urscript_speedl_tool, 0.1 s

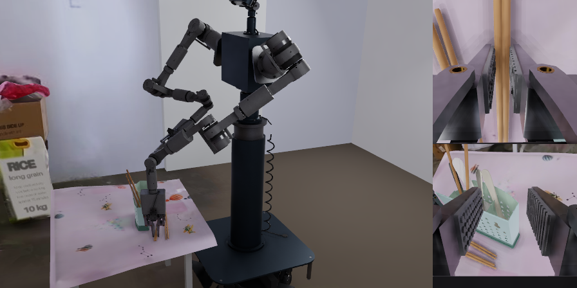R -256 695 1798, -68 55 -49, -53 10 84, 36. L -251 950 1535, 0 100 9, -100 1 -4, 11. Base. Head 0 60. Camera 967, 0 34 94, 100 0 0

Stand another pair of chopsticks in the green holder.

speedl(in_tool([0.000, 0.000, 0.000, 0.00, 0.00, 0.00]), a=5) # right
rq_move(134) # right
speedl(in_tool([-0.050, -0.048, -0.049, 0.07, -0.04, -0.04]), a=5) # left
rq_move(255) # left
set_base([0.000, 0.000, 0.00])
set_head([0.00, 0.00])
